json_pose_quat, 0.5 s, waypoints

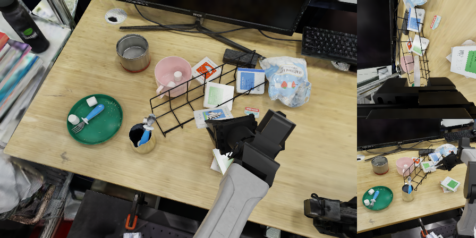R 409 -19 176, 66 38 -65, -56 -32 -76, 11. Camera 151 -7 753, 40 11 -91, 26 -97 0
{"arm": {"position": [0.409, -0.019, 0.176], "rotation": [0.364, -0.784, 0.458, -0.209], "gripper": 0.011}}

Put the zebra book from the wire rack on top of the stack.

{"arm": {"position": [0.371, -0.072, 0.143], "rotation": [0.413, -0.743, 0.452, -0.271], "gripper": 0.007}}
